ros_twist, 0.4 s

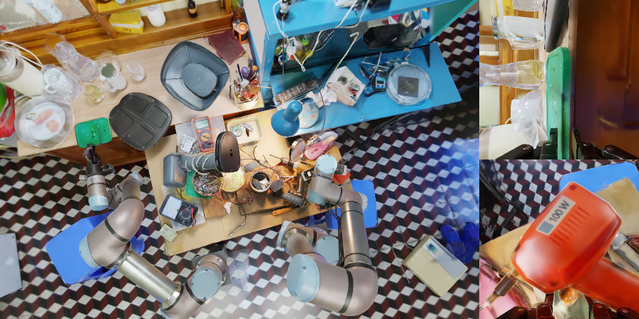R 326 -379 75, -2 -23 -97, -91 40 -8, 34. L 725 688 78, 97 9 -22, -23 0 -97, 19. Camera 258 53 1395, 17 -4 -98, -25 -97 0

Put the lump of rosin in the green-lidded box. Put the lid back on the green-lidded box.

right_twist: {linear: {x: 0.000, y: 0.001, z: 0.008}, angular: {x: 0.00, y: 0.01, z: 0.00}}
right_gripper: {position: 0.000}
left_twist: {linear: {x: 0.000, y: 0.000, z: 0.000}, angular: {x: 0.00, y: 0.00, z: 0.00}}
left_gripper: {position: 0.000}
